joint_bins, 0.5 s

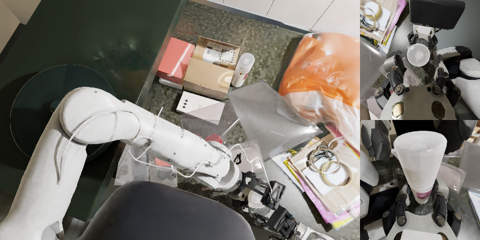R joints -25 2 -28 -107 -58 -19 -47, 244 -237 97, 40 89 -23, 91 -41 0, 54. L joints 157 94 -150 -97 -6 -7 -12, 244 -228 173, -15 -69 -71, -98 21 0, 77. Camera 184 -8 987, 27 8 -96, 29 -96 0

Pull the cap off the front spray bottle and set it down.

128 128 128 128 128 128 128 30 125 139 136 134 122 128 137 165
